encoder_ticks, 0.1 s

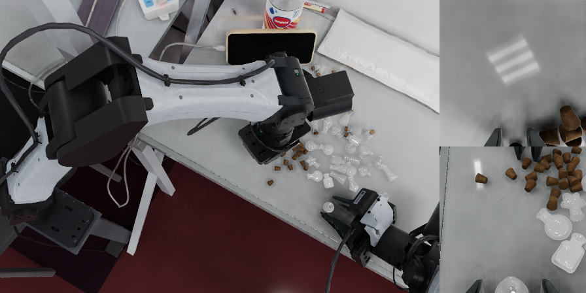R joints 5 100 24 12 -60 -60, 240 -145 17, 15 88 -45, 99 -17 -1, 32. L joints -46 126 95 -58 5 -109, 284 0 17, -5 -7 -100, 89 -46 -1, 14. Camera 58 -22 795, 23 13 -96, 49 -87 0
2100,3182,2320,2183,1367,1364,32,1528,3486,3128,1391,2101,813,14

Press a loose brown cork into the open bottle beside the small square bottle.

2100,3185,2319,2188,1358,1366,33,1527,3485,3120,1395,2102,815,14
